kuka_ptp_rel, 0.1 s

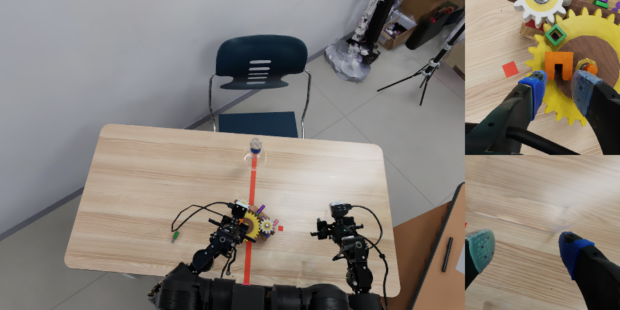R joints -13 43 5 101 41 9 -46, 299 -251 151, 62 16 -77, 24 -97 0, 50. L joints -4 -20 40 105 -17 21 60, 268 46 108, 51 -20 -84, -34 -94 1, 21. Camera -28 50 1249, 44 3 -90, 9 -100 1

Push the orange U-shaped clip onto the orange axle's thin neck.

R: GRIP(50.3)
L: PTP_REL {A1 -0.08, A2 0.07, A3 0.01, A4 -0.10, A5 -0.02, A6 -0.04, A7 0.03}
L: GRIP(0.0)
